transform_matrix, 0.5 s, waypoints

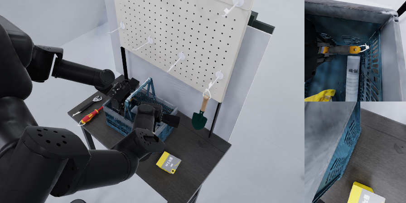R 495 -55 32, 9 5 -99, -88 -46 -10, 86. L 468 132 45, 10 24 -97, 22 -95 -21, 20. Camera 3 -508 1013, 49 45 -75, 67 -74 0
right matrix: 0.466 -0.881 0.087 0.495 -0.885 -0.463 0.051 -0.055 -0.005 -0.101 -0.995 0.032; gripper: 0.086
left matrix: 0.970 0.221 0.097 0.468 0.193 -0.952 0.239 0.132 0.145 -0.213 -0.966 0.045; gripper: 0.020

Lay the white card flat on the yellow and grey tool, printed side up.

right matrix: 0.471 -0.876 0.108 0.497 -0.882 -0.469 0.047 -0.058 0.009 -0.117 -0.993 0.026
left matrix: 0.972 0.214 0.096 0.471 0.186 -0.953 0.240 0.132 0.143 -0.216 -0.966 0.033; gripper: 0.000
